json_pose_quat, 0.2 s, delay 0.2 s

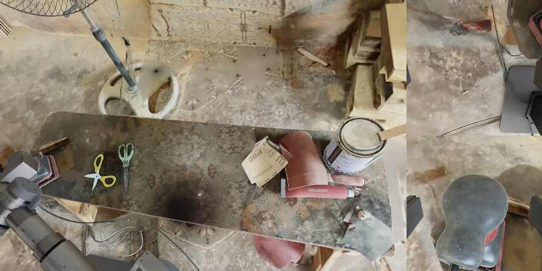R 450 241 153, 50 71 -50, 82 -57 0, 69. L 454 432 155, -1 1 -100, 4 -100 -1, 80. Camera 315 -461 727, 43 24 -87, 18 -97 -18
{"right": {"position": [0.450, 0.241, 0.153], "rotation": [0.233, -0.768, -0.398, -0.445], "gripper": 0.069}, "left": {"position": [0.454, 0.432, 0.155], "rotation": [0.005, -1.000, -0.018, 0.003], "gripper": 0.080}}

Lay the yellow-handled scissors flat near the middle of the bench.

{"right": {"position": [0.453, 0.206, 0.176], "rotation": [0.230, -0.768, -0.398, -0.446], "gripper": 0.059}, "left": {"position": [0.454, 0.431, 0.155], "rotation": [0.004, -1.000, -0.017, 0.003]}}
